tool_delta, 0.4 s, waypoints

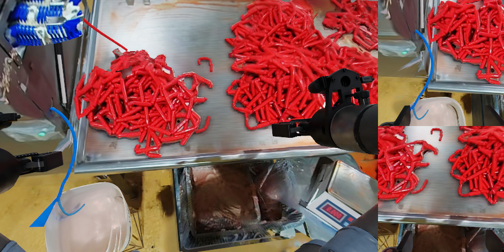R 283 463 253, -8 87 48, 99 0 17, 88. L -289 470 156, -8 88 47, 99 1 16, 88. Camera 879, 7 88 46, 100 -8 0

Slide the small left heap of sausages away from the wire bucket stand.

L553501651497499506500
